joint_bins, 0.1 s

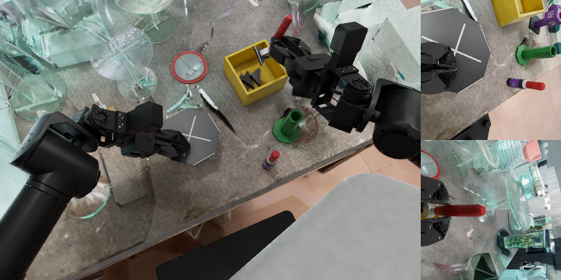R joints 6 -44 9 -127 -67 21 -39, 526 -261 184, 92 2 -40, -7 -97 -22, 18. L joints -48 41 -64 -93 13 16 -67, 400 25 79, -22 -65 -73, -94 34 -1, 0. Camera 171 56 836, 28 -12 -95, -38 -92 0

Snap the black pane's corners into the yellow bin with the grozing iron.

110 130 147 126 141 150 109 0 128 128 128 128 128 128 128 0
